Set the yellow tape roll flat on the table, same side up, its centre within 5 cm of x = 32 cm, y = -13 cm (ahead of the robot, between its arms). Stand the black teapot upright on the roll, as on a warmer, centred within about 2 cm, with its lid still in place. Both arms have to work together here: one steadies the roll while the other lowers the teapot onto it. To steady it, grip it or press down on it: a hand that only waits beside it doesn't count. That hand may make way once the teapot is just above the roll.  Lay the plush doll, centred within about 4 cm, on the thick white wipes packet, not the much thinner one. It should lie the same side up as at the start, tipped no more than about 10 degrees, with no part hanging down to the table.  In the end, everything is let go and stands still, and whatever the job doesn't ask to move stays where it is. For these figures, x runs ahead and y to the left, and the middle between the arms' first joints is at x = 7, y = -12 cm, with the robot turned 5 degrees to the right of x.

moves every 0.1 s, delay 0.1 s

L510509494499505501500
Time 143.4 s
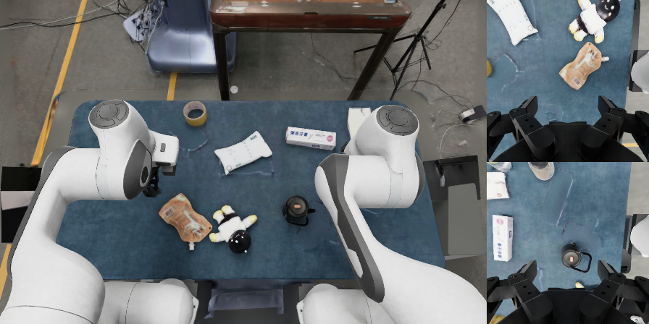C567 R565702320501600501498501400085e563618201 L441703323501600500496500400085e437618205

L520517488499510502500
L535530480498516503500
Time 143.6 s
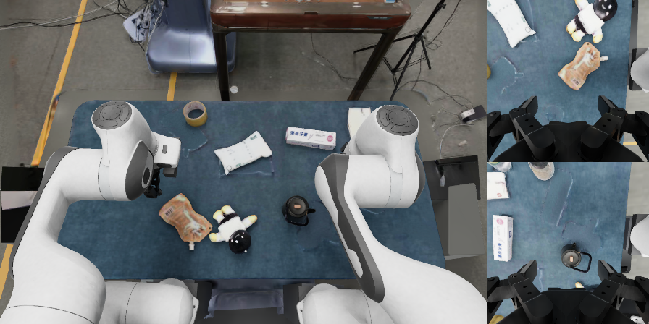C567 R565702320501600501498501400085e563618201 L445707321499600498489498401085e436618204

L541534477498520503500
L546539474496521502500
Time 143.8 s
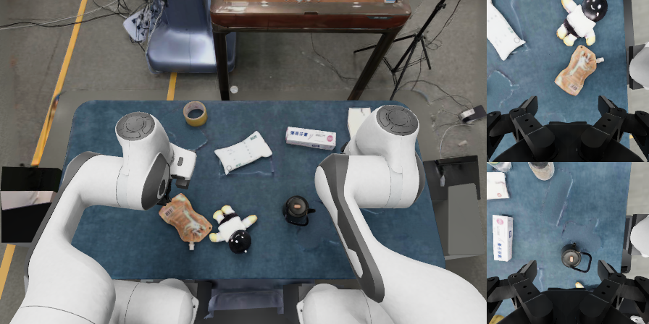C567 R565702320501600501498501400085e563618201 L451712317497600498478497403085e435618204

L546538475496521502500
L546539475495521502500
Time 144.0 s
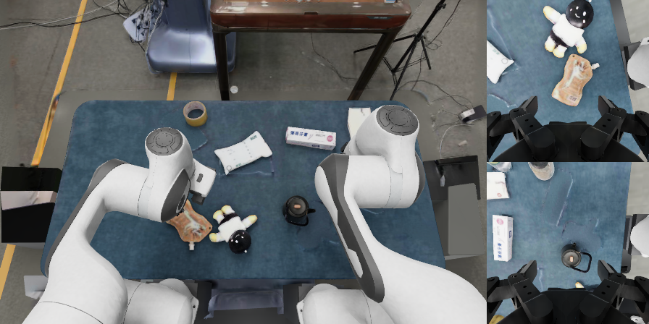C567 R565702320501600501498501400085e563618201 L462722310494600494459492409085e433617207

L547539475496522502500
L547539475495522502500
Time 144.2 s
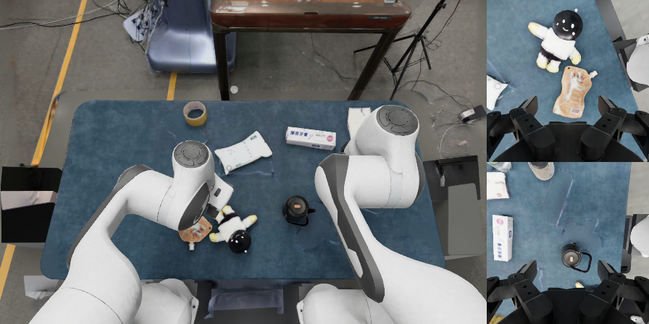C567 R565702320501600501498501400085e563618201 L470728306492599493448490415085e432616210

L546539475495521502500
L545538476494520501500
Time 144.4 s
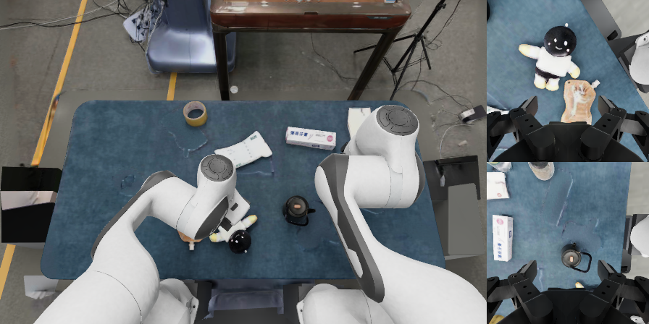C567 R565702320501600501498501400085e563618201 L479736301489599491435486425085e434613218

L545536477494520500500
L536528483495516500500
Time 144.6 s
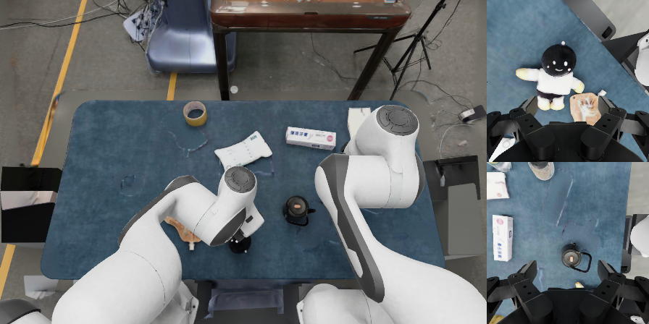C567 R565702320501600501498501400085e563618201 L490745294486598488422481440085e439610230

L528522487496511500500
L513510495498505500500
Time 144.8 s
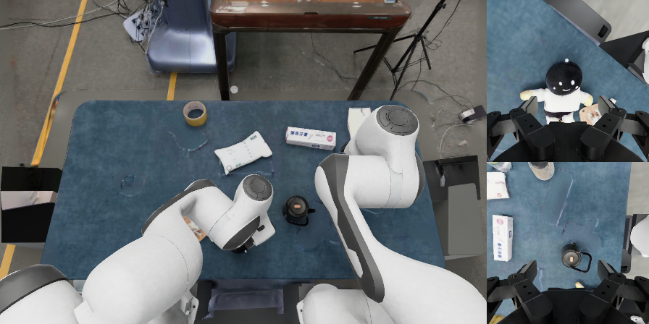C567 R565702320501600501498501400085e563618201 L496750292484598487417480448085e444610236

L503503498
L499498501
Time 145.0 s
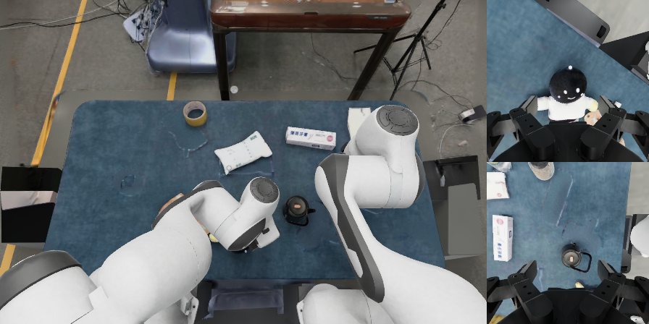C567 R565702320501600501498501400085e563618201 L497751291484598486417479449085e445610238

hold
hold
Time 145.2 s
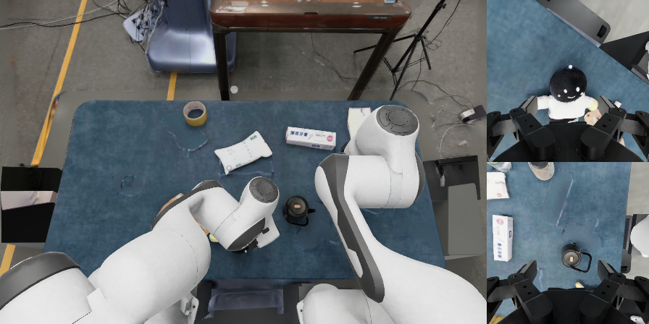C567 R565702320501600501498501400085e563618201 L497751291484598486417479449085e445610238

hold
L498513498
L497526495501499500500
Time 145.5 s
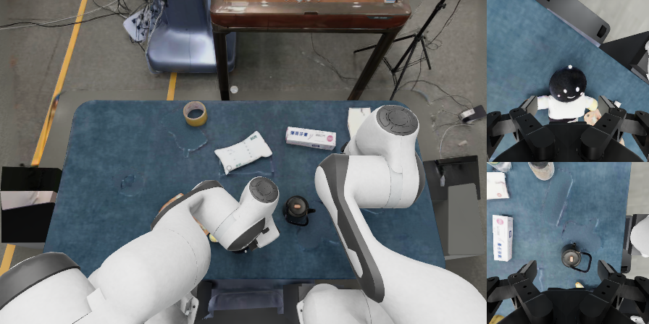C567 R565702320501600501498501400085e563618201 L497752291484598486417479449085e446610239

L495538494
L495539495
